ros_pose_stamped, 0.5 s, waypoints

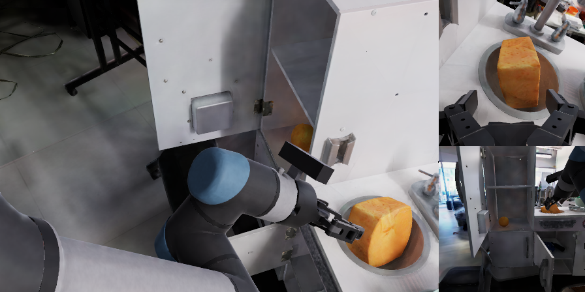R 714 21 135, 72 -24 -65, -2 -95 32, 80. Camera 303 -251 807, 36 57 -74, 85 -53 0
pose: {position: {x: 0.7138, y: 0.0208, z: 0.1348}, orientation: {x: 0.906, y: 0.053, z: 0.390, w: 0.154}}
gripper: {position: 0.0800}

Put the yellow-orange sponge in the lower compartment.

pose: {position: {x: 0.7696, y: 0.0020, z: 0.1236}, orientation: {x: 0.898, y: 0.036, z: 0.403, w: 0.171}}
gripper: {position: 0.0802}
